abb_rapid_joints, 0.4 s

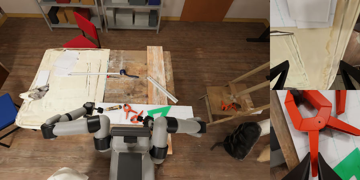R joints -39 66 -92 -128 19 29 13, 257 -94 40, 39 39 -84, 91 -32 27, 12. L joints -39 95 -66 -135 -23 37 -58, 290 372 118, 0 26 -96, -100 2 0, 89. Camera -192 -17 1304, 52 1 -86, 3 -100 1
T_ROB_R: MoveAbsJ [-38.5,66.4,-92.4,-127.6,18.8,29.1,13.0], vmax, fine, tool0;
T_ROB_R: g_MoveTo 12.2;
T_ROB_L: MoveAbsJ [-38.7,95.4,-65.7,-134.8,-23.4,37.2,-58.4], vmax, fine, tool0;
T_ROB_L: g_MoveTo 89.5;

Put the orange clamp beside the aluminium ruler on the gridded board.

T_ROB_R: MoveAbsJ [-34.7,67.1,-89.0,-128.5,15.9,30.6,11.3], vmax, fine, tool0;
T_ROB_R: g_MoveTo 0.0;
T_ROB_L: g_MoveTo 90.0;
